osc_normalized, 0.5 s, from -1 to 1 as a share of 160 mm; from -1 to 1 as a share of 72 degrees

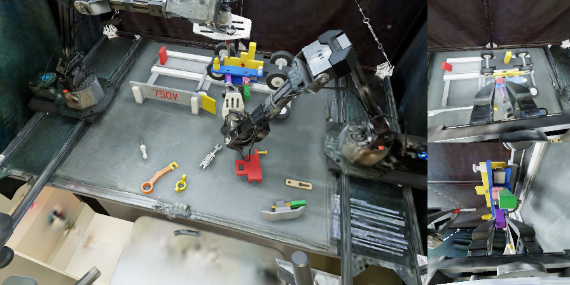R 90 -39 105, 97 26 1, 2 -2 -100, 21. L 141 -18 249, 72 -3 -69, 0 -100 4, 13. Camera -563 -161 708, 57 15 -81, 25 -97 -1

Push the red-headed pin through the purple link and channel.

[0.008, 0.000, -0.009, -0.003, 0.001, -0.004, 0.82, -0.007, -0.011, -0.179, 0.022, -0.002, -0.001, 1.00]
